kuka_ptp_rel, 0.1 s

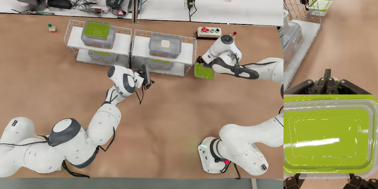R joints -54 52 57 -114 -62 131 -134, 603 -523 16, 5 -1 -100, 12 99 0, 79. L joints 77 -61 -123 -101 -119 132 101, 428 -127 73, 11 -71 -69, -99 -15 0, 0. Camera -2 0 1176, 29 -5 -95, 1 -100 5

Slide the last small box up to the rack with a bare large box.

R: PTP_REL {A1 -2.27, A2 -2.00, A3 0.86, A4 -4.17, A5 -0.75, A6 1.64, A7 1.50}
R: GRIP(79.1)
